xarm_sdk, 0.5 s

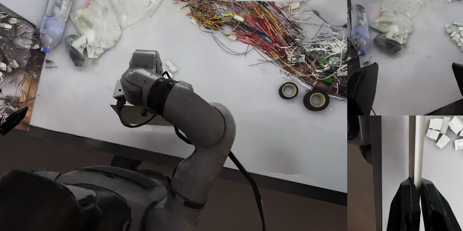R 210 -35 135, -38 1 -92, 92 12 -38, 6. L 161 286 246, 77 -27 -58, -33 -94 0, 80. Camera 188 -175 713, 2 16 -99, 18 -97 -16
right.set_servo_cartesian([210.2, -34.6, 134.9, -157.8, -3.1, 96.2])
right.set_gripper_position(63)
left.set_servo_cartesian([161.0, 286.2, 246.1, -179.9, -54.4, -19.6])
left.set_gripper_position(850)

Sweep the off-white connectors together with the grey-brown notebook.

right.set_servo_cartesian([236.8, -39.6, 109.2, -160.1, -2.6, 88.8])
right.set_gripper_position(0)
left.set_servo_cartesian([161.1, 286.2, 246.3, -179.9, -54.4, -19.7])
